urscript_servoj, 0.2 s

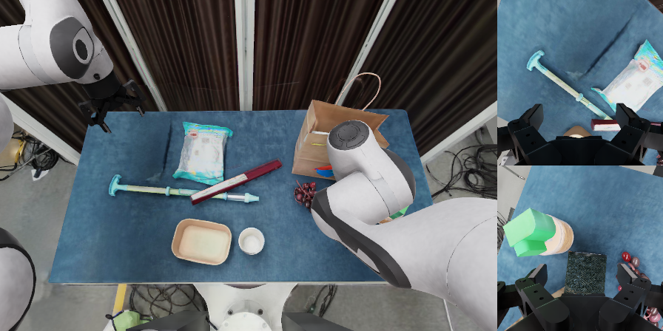R joints -6 -5 5 -150 -33 136 135, 406 -314 147, -6 -38 -92, -44 84 -32, 85. L joints 15 15 -9 -103 -1 106 -75, 573 315 258, -19 -7 -98, 60 -80 -5, 85. Camera 175 -19 872, 41 1 -91, 2 -100 -1
servoj([-0.0965, -0.0872, 0.0907, -2.6134, -0.5694, 2.3730, 2.3548]) # right
rq_move(1) # right
servoj([0.2701, 0.2631, -0.1501, -1.7930, -0.0145, 1.8568, -1.3040]) # left
rq_move(0) # left

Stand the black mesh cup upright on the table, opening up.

servoj([-0.0770, 0.0216, 0.1193, -2.5273, -0.6103, 2.3351, 2.4900]) # right
